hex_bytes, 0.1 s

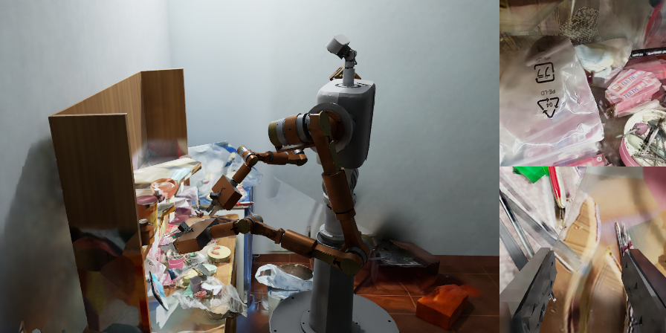R -166 859 1796, -63 76 -16, -37 -11 92, 30. L -260 770 1383, -87 37 33, 36 1 93, 84. Camera 920, 0 34 94, 100 0 0

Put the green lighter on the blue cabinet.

8997AE82E8B57C66DCAC4800800800800800800009
